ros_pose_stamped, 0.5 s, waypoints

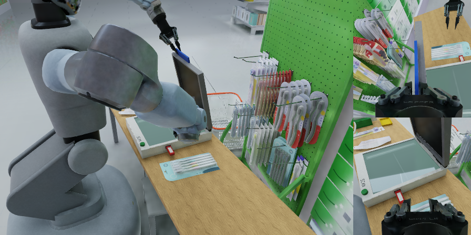R 360 -204 621, 33 61 -72, 88 -47 0, 37. L 513 162 824, 23 -66 -71, -93 6 -36, 16. Camera -36 -909 1229, 38 75 -54, 89 -45 0
right_pose: {position: {x: 0.3601, y: -0.2044, z: 0.6205}, orientation: {x: -0.797, y: -0.475, z: -0.320, w: 0.193}}
right_gripper: {position: 0.0370}
left_pose: {position: {x: 0.5127, y: 0.1618, z: 0.8238}, orientation: {x: 0.586, y: -0.715, z: 0.358, w: 0.130}}
left_gripper: {position: 0.0155}

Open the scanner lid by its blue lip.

right_pose: {position: {x: 0.3603, y: -0.2043, z: 0.6207}, orientation: {x: -0.797, y: -0.475, z: -0.319, w: 0.194}}
right_gripper: {position: 0.0377}
left_pose: {position: {x: 0.6141, y: 0.1556, z: 0.8335}, orientation: {x: 0.600, y: -0.709, z: 0.344, w: 0.138}}
left_gripper: {position: 0.0145}
